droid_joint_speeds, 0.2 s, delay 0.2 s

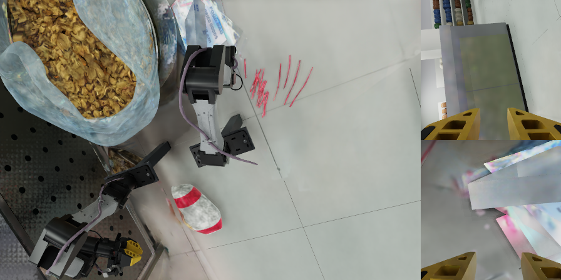R joints -24 154 43 20 -27 -88, 241 -211 137, 19 42 -89, 90 -43 -1, 33. L joints 133 79 41 -81 -75 -30, -214 183 544, -61 -76 -22, 15 16 -98, 20. Camera 256 -500 1303, -22 33 -92, -40 -89 -23

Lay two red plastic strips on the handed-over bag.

[0.01, -0.09, -0.09, 0.06, 0.01, 0.10, 0.65, 0.00, 0.00, 0.00, 0.00, 0.00, 0.00, 0.78]
